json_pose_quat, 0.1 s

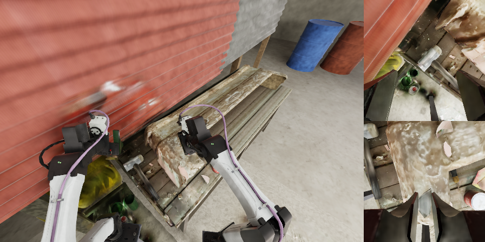R 314 -41 289, 60 40 -69, 55 -83 -1, 20. L 278 291 323, 85 -1 -53, -2 -100 0, 87. Camera -86 -47 869, 70 5 -71, 8 -100 1
{"right": {"position": [0.314, -0.041, 0.289], "rotation": [0.117, -0.881, -0.263, -0.376], "gripper": 0.020}, "left": {"position": [0.278, 0.291, 0.323], "rotation": [0.004, 0.875, -0.007, 0.484], "gripper": 0.087}}

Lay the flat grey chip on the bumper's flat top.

{"right": {"position": [0.354, -0.045, 0.283], "rotation": [0.110, -0.884, -0.267, -0.367], "gripper": 0.003}}
